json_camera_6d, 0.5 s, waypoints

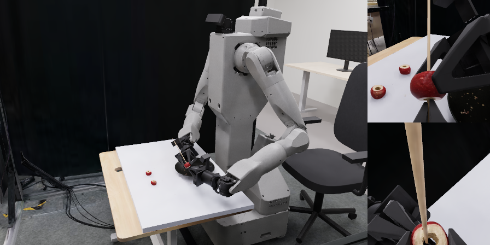R 16 196 1408, 1 39 -92, -81 55 22, 30. L 32 218 1392, -71 -24 67, 71 -23 67, 1. Camera 780, 0 -94 -34
{"right": {"position": [0.016, 0.196, 1.408], "rotation": [-0.593, -0.741, -0.315, -0.805, 0.550, 0.223], "gripper": 0.030}, "left": {"position": [0.032, 0.218, 1.392], "rotation": [0.002, -0.943, -0.334, 0.709, -0.234, 0.666], "gripper": 0.001}}

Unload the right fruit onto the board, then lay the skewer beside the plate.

{"right": {"position": [-0.016, 0.136, 1.422], "rotation": [-0.587, -0.744, -0.319, -0.809, 0.544, 0.221], "gripper": 0.028}, "left": {"position": [0.032, 0.219, 1.393], "rotation": [-0.002, -0.943, -0.332, 0.709, -0.235, 0.665], "gripper": 0.000}}
